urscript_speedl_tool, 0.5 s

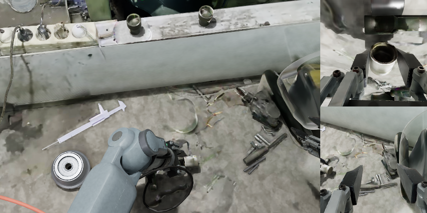R 318 911 303, -37 70 61, 86 0 51, 49. L 73 1166 277, 47 88 11, -24 0 97, 35. Camera 1201, 0 93 36, 100 0 0

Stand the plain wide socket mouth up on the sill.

speedl(in_tool([0.000, 0.000, 0.000, 0.00, 0.00, 0.00]), a=5) # right
rq_move(132) # right
speedl(in_tool([-0.078, 0.015, -0.139, -0.18, 0.06, 0.33]), a=5) # left
rq_move(255) # left
